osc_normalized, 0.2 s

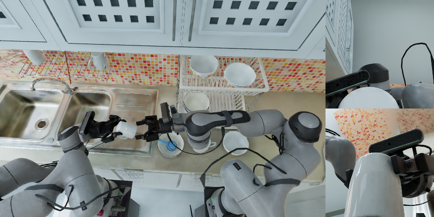R 254 148 293, -19 98 -10, 92 15 -36, 88. L 256 210 317, -10 -87 49, -99 10 -3, 59. Camera -114 -17 1105, 52 5 -85, 7 -100 -2

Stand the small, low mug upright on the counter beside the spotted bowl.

[-0.007, 0.039, -0.004, 0.005, 0.000, -0.003, -0.99, -0.004, 0.003, 0.008, -0.007, -0.008, 0.001, 0.57]
